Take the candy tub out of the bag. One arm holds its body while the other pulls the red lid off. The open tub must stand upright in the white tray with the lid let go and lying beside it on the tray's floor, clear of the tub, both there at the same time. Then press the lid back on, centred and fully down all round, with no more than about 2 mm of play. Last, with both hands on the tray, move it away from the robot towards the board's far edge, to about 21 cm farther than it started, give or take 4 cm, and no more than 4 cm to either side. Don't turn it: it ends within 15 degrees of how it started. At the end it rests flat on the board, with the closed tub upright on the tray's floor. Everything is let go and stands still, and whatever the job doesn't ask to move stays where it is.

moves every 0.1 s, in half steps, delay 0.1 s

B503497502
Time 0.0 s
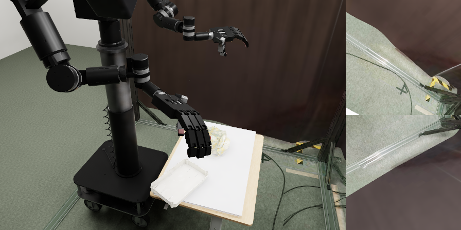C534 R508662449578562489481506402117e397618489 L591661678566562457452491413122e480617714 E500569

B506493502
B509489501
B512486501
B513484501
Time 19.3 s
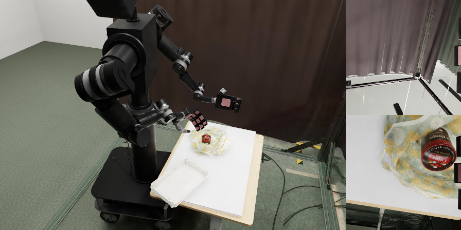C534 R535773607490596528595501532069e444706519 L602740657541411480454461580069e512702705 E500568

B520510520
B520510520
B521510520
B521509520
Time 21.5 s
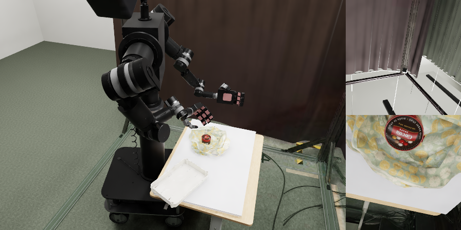C534 R547774620488596527591501540080e466706524 L610740677543411484447461575081e515702715 E500568

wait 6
R500504498e500502498
R504514496e509504491
R507528491502496500500e523506482
R515536483e534506474
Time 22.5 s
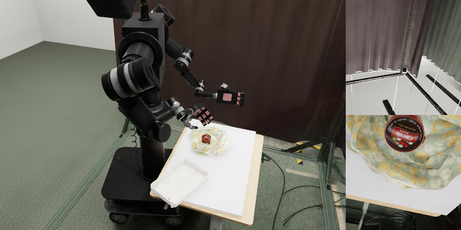C534 R548776620488595527591500542080e469706522 L610740677543411484447461575080e515702715 E500568

R520544473e542506469
R528546464e544504469
R533544458e542502469
R533538458498502500500e540500471
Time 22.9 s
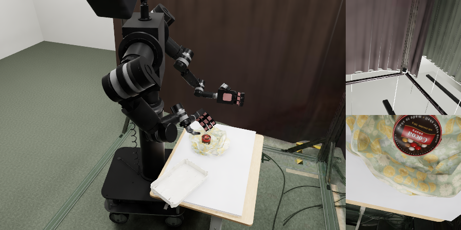C534 R552784614487595527591500542080e475707517 L610740677543411484447461575080e515702715 E500568

R530530462498504500500e533500478
R520518475e519500487
R507508489e506500496
hold
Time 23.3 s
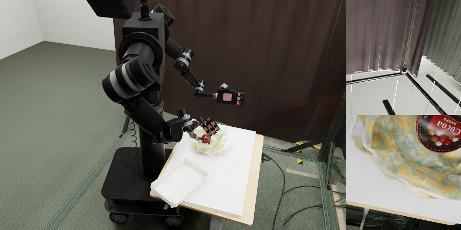C534 R557789608488596527591500541080e481707513 L610740677543411484447461575080e515702715 E500568

hold
hold
hold
R500502502500502500473
R502502502500502500473
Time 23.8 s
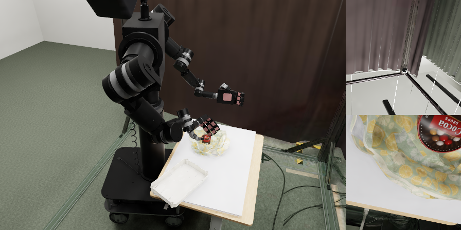C534 R557790607488596527591500541068e481707513 L610740677543411484447461575080e515702715 E500568

R502502504
Re491498515
Re487500515
hold
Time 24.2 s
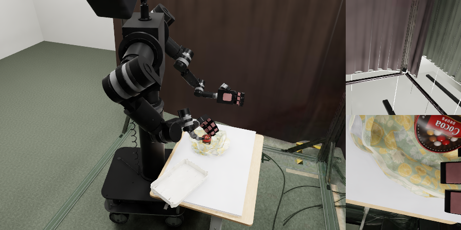C534 R558790608488596526591500541053e480707514 L610740677543411484447461575080e515702715 E500568

hold
hold
hold
hold
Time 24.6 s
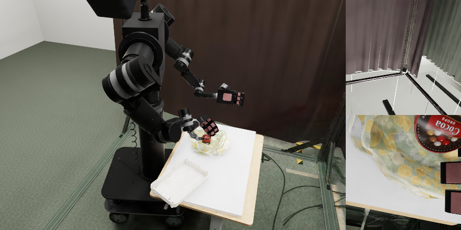C534 R558790608488596527592500540054e480707515 L610740677543411484447461575080e515702715 E500568

R500488500
R500476500
R500474500
R500474500
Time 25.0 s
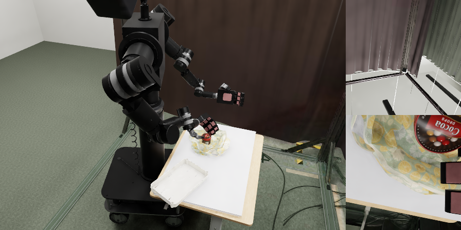C534 R558786608488596527592500540053e477707516 L610740677543411484447461575080e515702715 E500568

R502474500
R502474498
R500478498
R500478500
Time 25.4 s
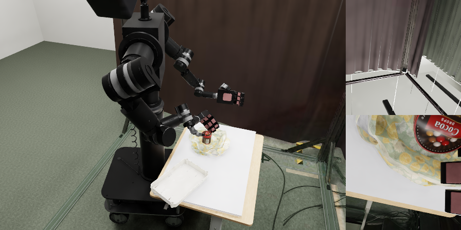C534 R558781608488596527592500540053e474707516 L610740677543411484447461575080e515702715 E500568

R500474500
R500472500
R500472500
R500472500
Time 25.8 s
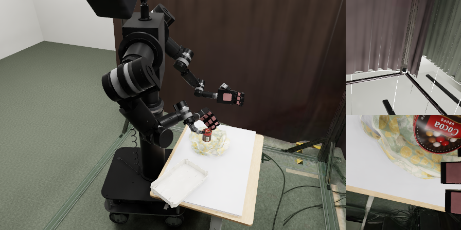C534 R558775608488596527592500540053e471708517 L610740677543411484446461575080e515702715 E500568

R500474500
R500478500
R502488500e506502494
R502498502e509502491
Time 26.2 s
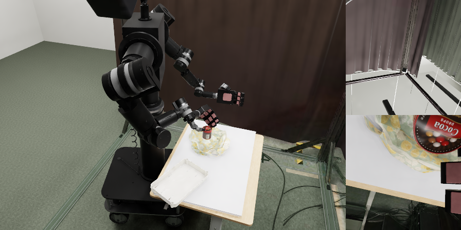C534 R558770608488596527592500540053e469708518 L610740677543411484446461575080e515702715 E500568

hold
hold
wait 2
R500492502500498500500e504500500
R501470514502492502500e512498501
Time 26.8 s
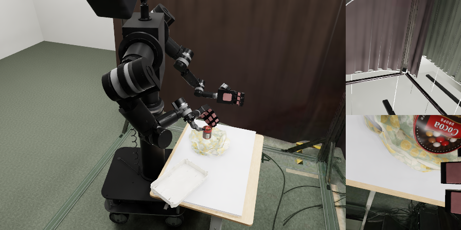C534 R558769608488596527591500540053e470708517 L610740677543411484447461575080e515702715 E500568

R502442526504488504500e522496505
R500414532506484504500e528494506
R498394532504478502500e535490508
R494384526504474500500e541488509
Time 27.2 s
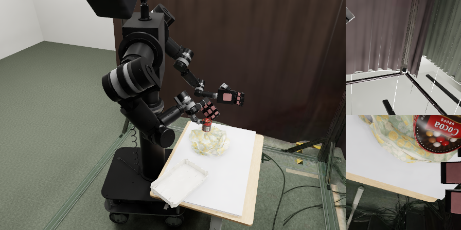C534 R557755614482594528586502550053e475706518 L610740677543411484447461575080e515702715 E500568

R487380517502474498500e541488507
R482386505500476498500e539486509
R482398497498476494500e537486510
R483414491496480494500e533488508
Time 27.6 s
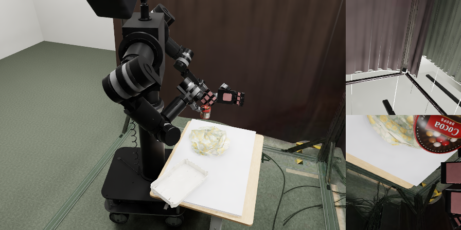C534 R553731616478595524575501566053e483704519 L610740677543411484447461575080e515702715 E500568

R487436491496486494500e524490506
R494464494498492496500e514494503
R498488498e504500500
hold
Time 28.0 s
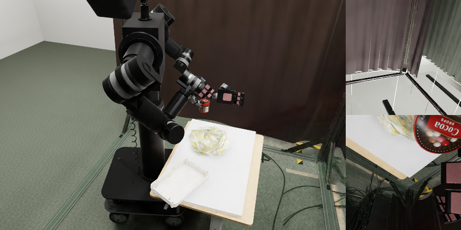C534 R551720615478596519569501573053e487702520 L610740677543411484447461575080e515702715 E500568

hold
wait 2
L493504490e494504498
L476512468500502500500e478512497
L450520439498504500500e456522495
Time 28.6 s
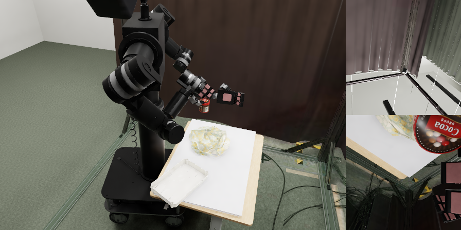C534 R551720615478596519569501573053e487702521 L609741675543411484447461575080e513703715 E500568

L426524417498506502500e433530494
L407522400498508502500e418532495
L399510405e411528488
L395498401496502500500e401526487
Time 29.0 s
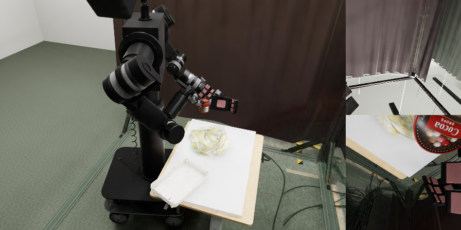C534 R551720615478596519569501573053e487702521 L592745657542411483450461577081e498708714 E500568

L396484411e399520489
L403474422498500498500e399514491
L416466440498496498500e407508490
L433466456e419502493
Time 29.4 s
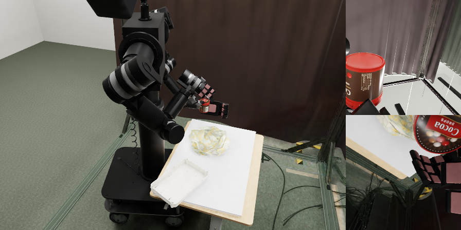C534 R551720615478596519569501573053e487702521 L572740638541410484449463578081e478712712 E500568

L450472471500498500500e439500494
L471484484e466500496
L490494495e488500497
hold
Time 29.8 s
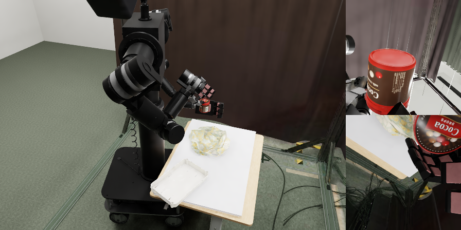C534 R551720615478596519569501573053e488702521 L563735633541410484448463577081e466712711 E500568

hold
hold
hold
L472502468e486498475
L418502409e462492434
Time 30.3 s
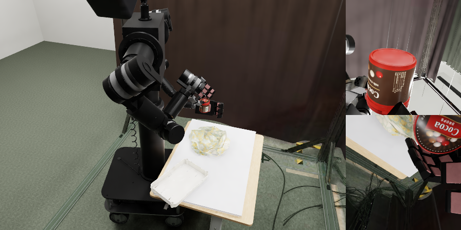C534 R551720615478596519569501573053e488702521 L562735631541410484448463577081e465712710 E500568

L407498400e457488427
L453498451e479494461
L491500491
hold
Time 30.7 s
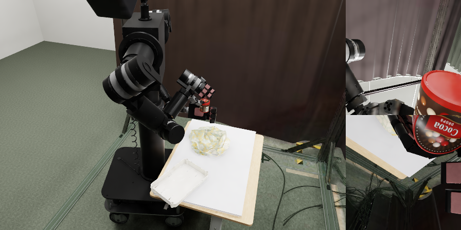C534 R551720615478596519569501573053e488702521 L549735617541410484448463577081e459710700 E500568

hold
hold
L500502502500498500460
L500502502500498500460
hold
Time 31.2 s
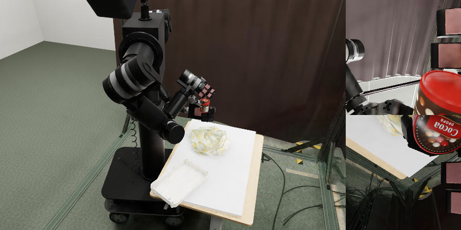C534 R551720615478596519569501573053e488702521 L549735617541410485448463577043e459710700 E500568

hold
hold
hold
hold
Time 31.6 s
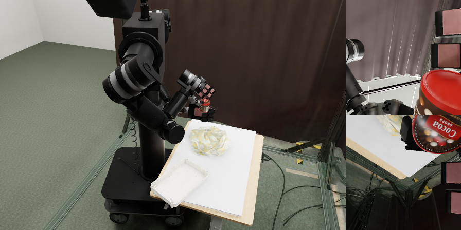C534 R551720615478596519569501573053e488702521 L549735618541410485448463577041e459710700 E500568

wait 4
R500500498500500500526
R498500496500500500526
R498500496500500500508
R500502496510500499500e503512462
R502502496520500497500e496520444
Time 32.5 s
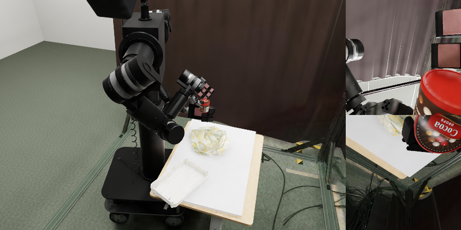C534 R551719615479595521569499573078e487702519 L549735618541410485448463577041e459710700 E500568

R503506492520500497500
R502504494520500499500
R502504494520500499500
R502504494520500499500
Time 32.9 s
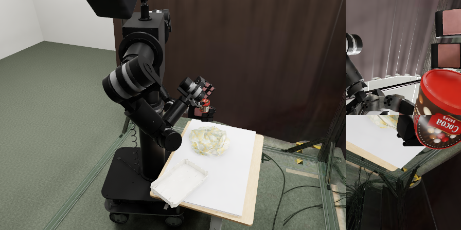C534 R551719614481591538568484572078e484706509 L549735618541410485447463577041e459710700 E500568

R502504494520500499500
R502504494520500499500
R504504494520500499500
R502504496510500499500
